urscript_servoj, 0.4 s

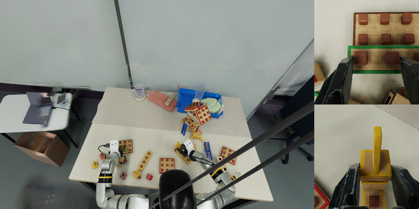R joints -33 -52 35 -3 54 29 11, 361 -88 68, 63 57 -52, 66 -75 -1, 31. L joints -16 56 10 -1 -71 64 20, 330 314 63, 69 14 -71, 18 -98 -2, 45. Camera -103 78 1016, 66 -1 -75, 2 -100 3
servoj([-0.5679, -0.9135, 0.6120, -0.0531, 0.9407, 0.4996, 0.1872]) # right
rq_move(159) # right
servoj([-0.2754, 0.9693, 0.1663, -0.0188, -1.2322, 1.1178, 0.3544]) # left
rq_move(114) # left

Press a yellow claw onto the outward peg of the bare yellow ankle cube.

servoj([-0.5665, -0.9026, 0.6329, -0.0273, 0.9314, 0.5040, 0.1989]) # right
rq_move(255) # right
rq_move(255) # left
